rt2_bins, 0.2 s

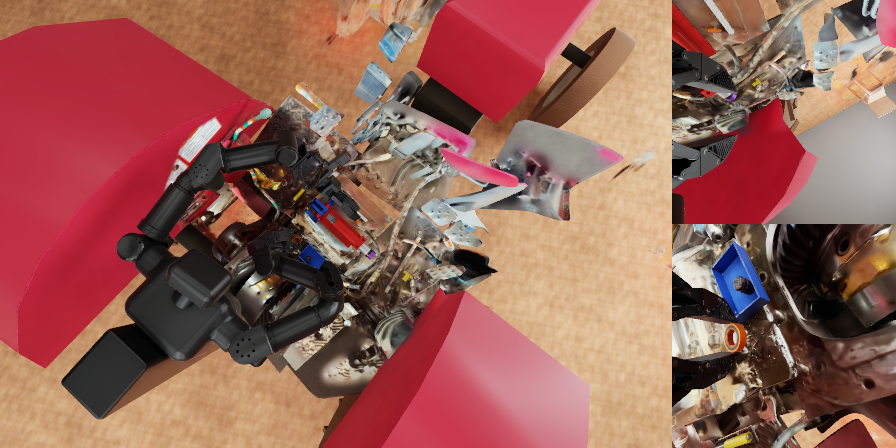R 344 -60 82, 34 -20 -92, 52 85 1, 38. L 546 -196 346, 0 -91 -43, -49 -37 79, 57. Camera 324 -289 1586, 12 10 -99, 66 -76 0

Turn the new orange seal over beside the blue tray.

0 130 132 117 120 114 132 188 128 128 128 128 128 128 113
